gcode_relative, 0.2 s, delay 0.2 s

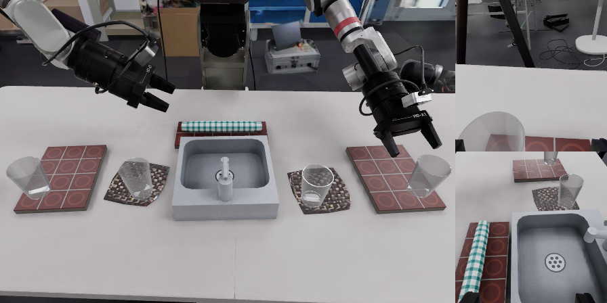R 226 -122 203, 4 87 -49, 100 -4 0, 62. L 308 443 135, 93 22 -30, 20 -98 -9, 87. Camera 811 32 600, -72 -1 -69, -2 100 0

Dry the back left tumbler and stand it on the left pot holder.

T2 G91 G1 X-1.9 Y3.3 Z-0.3 A-0.6 B-0.2 C0.5 S88.0
